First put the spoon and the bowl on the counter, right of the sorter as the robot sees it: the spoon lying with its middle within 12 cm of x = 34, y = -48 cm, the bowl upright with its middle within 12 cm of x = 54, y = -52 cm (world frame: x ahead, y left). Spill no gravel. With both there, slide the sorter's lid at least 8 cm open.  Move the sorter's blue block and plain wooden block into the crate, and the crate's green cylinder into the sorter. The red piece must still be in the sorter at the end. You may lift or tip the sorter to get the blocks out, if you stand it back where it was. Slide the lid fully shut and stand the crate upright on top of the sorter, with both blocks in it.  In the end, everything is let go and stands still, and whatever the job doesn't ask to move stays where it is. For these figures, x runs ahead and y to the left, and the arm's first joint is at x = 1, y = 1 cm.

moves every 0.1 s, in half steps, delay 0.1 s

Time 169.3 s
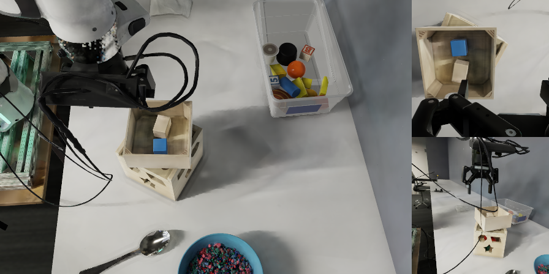C562 R455651346500600500400500503088e346573398

hold
hold
hold
hold
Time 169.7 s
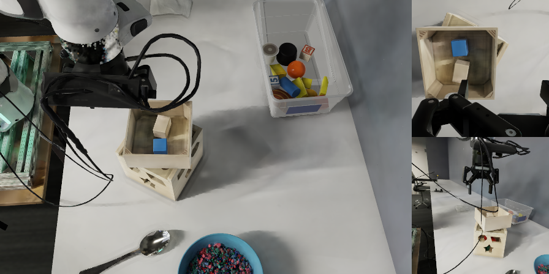C562 R455652345500600500400500503088e347573398

hold
hold
hold
hold
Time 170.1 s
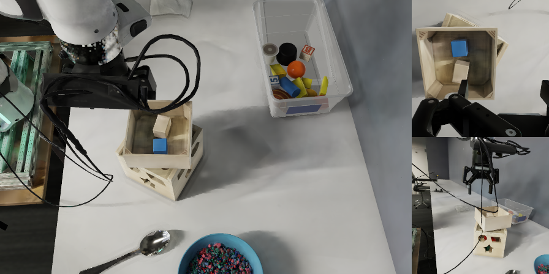C562 R455652345500600500400500504088e347573398

hold
hold
hold
hold
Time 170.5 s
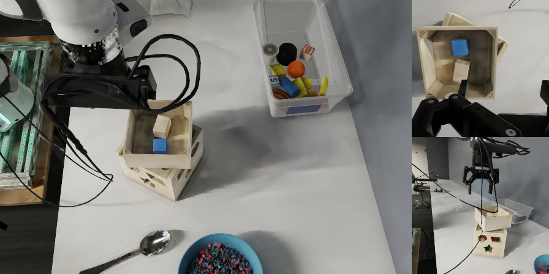C562 R455652346500600500400500504088e347573398

hold
hold
hold
hold
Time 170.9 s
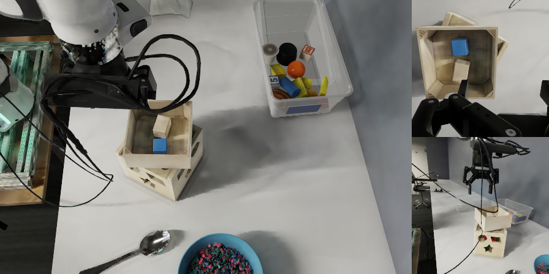C562 R455652346500600500400500504088e347573398

hold
hold
hold
hold
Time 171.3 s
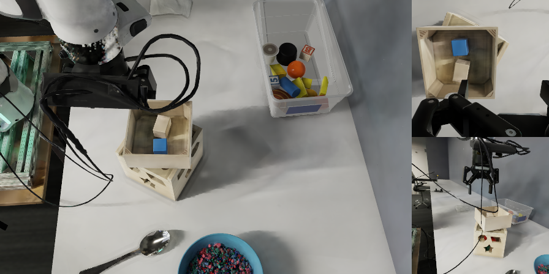C562 R455652346500600500400500504088e347573398

done
